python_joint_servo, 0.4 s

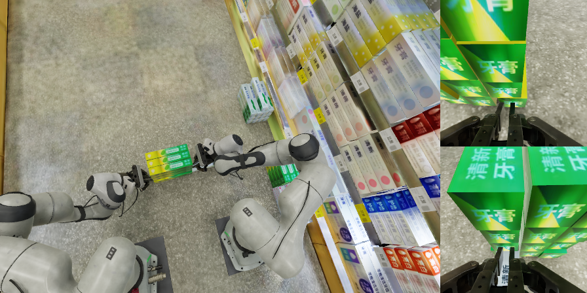R joints 118 -86 -146 -121 -58 167 -81, 399 -113 78, -2 63 -78, 100 2 0, 13. L joints 56 86 -27 -122 25 178 109, 389 143 29, 3 -63 -78, -100 -4 0, 12. Camera 101 -24 1317, 28 -21 -94, -26 -96 13
right.servo_j([2.057, -1.502, -2.553, -2.118, -1.011, 2.915, -1.409])
right.gripper.move(0.013)
left.servo_j([0.983, 1.494, -0.480, -2.122, 0.442, 3.105, 1.897])
left.gripper.move(0.012)

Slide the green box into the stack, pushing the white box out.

right.servo_j([2.083, -1.403, -2.585, -2.145, -1.029, 2.927, -1.356])
right.gripper.move(0.033)
left.servo_j([1.034, 1.391, -0.496, -2.199, 0.436, 3.069, 1.883])
left.gripper.move(0.040)
